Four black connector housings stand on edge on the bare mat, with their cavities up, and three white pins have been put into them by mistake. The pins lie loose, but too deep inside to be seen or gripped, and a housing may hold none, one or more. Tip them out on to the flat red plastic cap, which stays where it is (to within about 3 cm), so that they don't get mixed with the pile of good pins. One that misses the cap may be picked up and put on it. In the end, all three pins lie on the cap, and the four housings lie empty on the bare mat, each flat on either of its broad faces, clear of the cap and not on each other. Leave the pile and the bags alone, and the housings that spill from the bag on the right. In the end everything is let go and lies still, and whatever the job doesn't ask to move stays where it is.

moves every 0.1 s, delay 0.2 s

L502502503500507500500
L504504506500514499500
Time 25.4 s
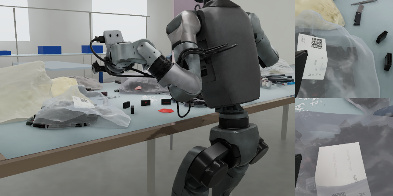C510 R565514581429560538549502587082e609509534 L470518480471529591595496531082e522524440

L506506508500519499500
L506507507501519499500e489488487
L504505505501513499500e495487486
L505503505501512499500
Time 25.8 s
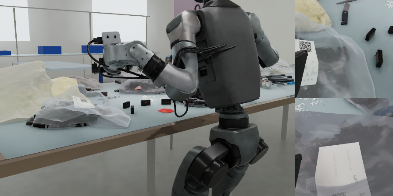C510 R565514581429560538549502587082e609509534 L471519481486530594599495517082e519523439

L504502507502512499500
L504502505501513499500
L504503505501513499500e490489492
L504503504501512500500e491487490
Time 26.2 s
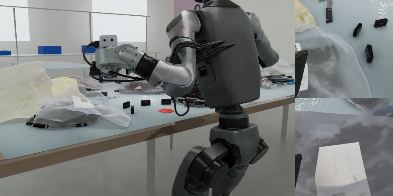C510 R565514581429560538549502587082e609509534 L472521483500530595600494501082e516520435

L504502505502511500500
L503500505503509500500
L503500504502509499500
L503501503501509499500e490488494
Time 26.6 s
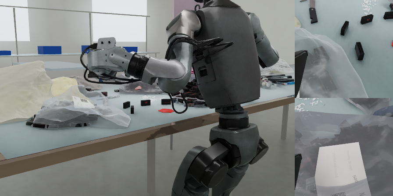C510 R565514581429560538549502587082e609509534 L473523484514530594599493488082e512516433

L503501503501510500500e489486493
L503501503501510500500
L501499503503506500500
L502499503502506500500
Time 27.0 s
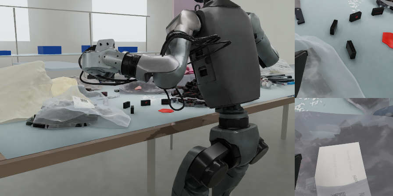C510 R565514581429560538549502587082e609509534 L475524485525530592597492476082e509513432

L502499503501507500500e490489497
L502500504501509500500e486486497
L502500504502510499500
L501499503503506499500
